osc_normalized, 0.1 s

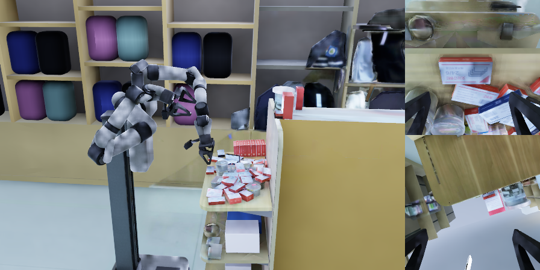R 283 -263 357, 92 2 -40, 12 94 33, 89. L 349 -95 48, 19 0 -98, 0 100 0, 82. Camera 477 -1755 782, -9 93 -34, 100 10 0

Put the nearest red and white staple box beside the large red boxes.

[0.000, 0.000, 0.000, 0.000, 0.000, 0.000, -0.97, -0.003, 0.004, -0.026, 0.000, 0.000, 0.000, -0.81]
